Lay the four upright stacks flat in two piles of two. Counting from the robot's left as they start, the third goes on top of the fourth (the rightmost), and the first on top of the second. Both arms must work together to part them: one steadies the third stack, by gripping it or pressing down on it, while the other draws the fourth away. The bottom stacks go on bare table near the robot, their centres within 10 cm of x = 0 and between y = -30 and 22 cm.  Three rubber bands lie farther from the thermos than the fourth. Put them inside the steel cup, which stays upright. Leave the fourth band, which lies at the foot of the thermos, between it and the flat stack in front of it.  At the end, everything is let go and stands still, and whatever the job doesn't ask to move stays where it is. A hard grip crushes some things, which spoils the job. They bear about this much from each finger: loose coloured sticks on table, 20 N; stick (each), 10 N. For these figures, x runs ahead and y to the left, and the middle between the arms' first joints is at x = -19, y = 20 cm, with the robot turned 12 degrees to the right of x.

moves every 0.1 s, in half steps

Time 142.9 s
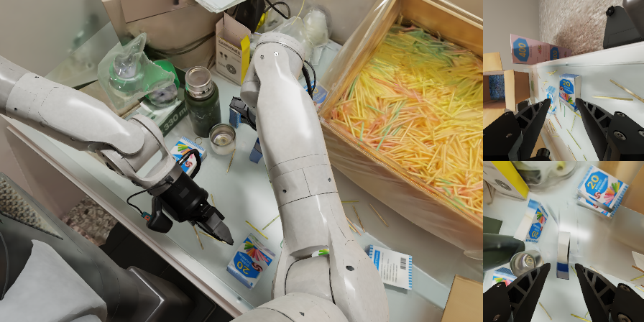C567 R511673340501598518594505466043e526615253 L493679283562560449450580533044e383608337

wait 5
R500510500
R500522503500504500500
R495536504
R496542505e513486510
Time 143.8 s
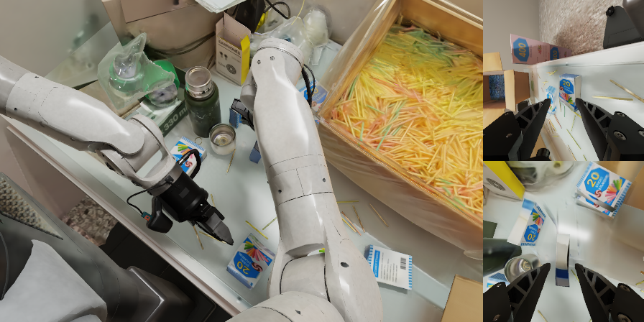C567 R511678342501598519593506464043e525615254 L493679283562560449450580533044e383608337

R498544504e520478512
R509542505
R501526502
R499508498
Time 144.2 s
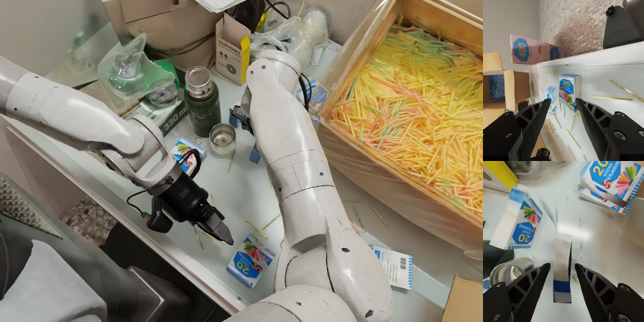C567 R512684343502598518593505464043e527613256 L493679283562560449450580533044e383608337

hold
hold
R497500500500500500460
R497500500500500500460
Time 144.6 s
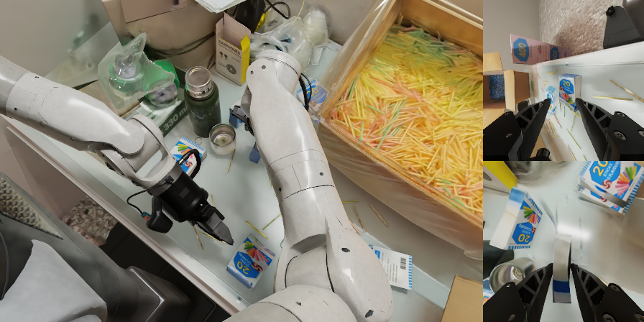C567 R512684343502598518593505464027e527613256 L493679283562560449450580533044e383608337

R499500498500500500471
R497500500500500500475
R497500500500500500475
R499500498500500500475
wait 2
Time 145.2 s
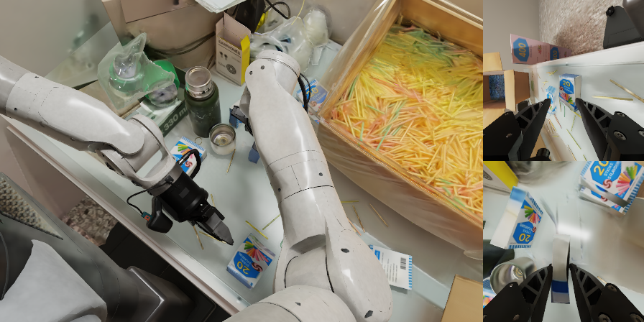C567 R512684342502598518593505464026e527613255 L493679283562560449450580533044e383608337

R501486492
R501472482
R506464449512514506490
R510462419524528512490e561488377
